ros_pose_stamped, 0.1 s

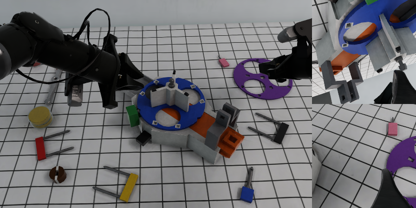R 497 -211 130, 65 44 -62, 48 -87 -12, 40. L 417 92 169, 27 -65 -71, 94 4 33, 17. Camera 17 48 581, 64 1 -77, -1 -100 -2
right_pose: {position: {x: 0.4975, y: -0.2113, z: 0.1302}, orientation: {x: -0.876, y: -0.198, z: -0.409, w: 0.159}}
right_gripper: {position: 0.0399}
left_pose: {position: {x: 0.4170, y: 0.0921, z: 0.1694}, orientation: {x: 0.682, y: 0.623, z: -0.128, w: 0.361}}
left_gripper: {position: 0.0171}

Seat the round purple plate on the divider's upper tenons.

right_pose: {position: {x: 0.5056, y: -0.2437, z: 0.0933}, orientation: {x: -0.896, y: -0.174, z: -0.393, w: 0.110}}
right_gripper: {position: 0.0400}
left_pose: {position: {x: 0.4113, y: 0.0918, z: 0.1762}, orientation: {x: 0.732, y: 0.565, z: -0.093, w: 0.370}}
left_gripper: {position: 0.0179}
